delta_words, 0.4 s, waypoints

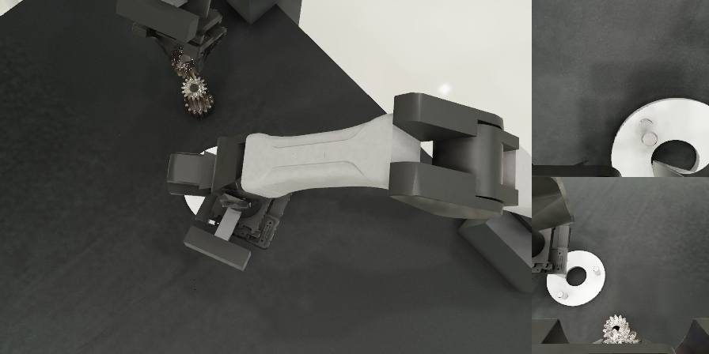R -117 686 317, -28 74 -61, -91 -1 41, 40. L -17 822 135, -2 98 -18, -92 6 40, 69. Camera 846, 0 98 20, 100 0 0

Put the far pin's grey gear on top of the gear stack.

R right 8 down 36 away 6 ccw 4 tipright 1 close 14 L right 14 up 75 near 22 tipnear 1 cw 12 tipleft 5 open 5
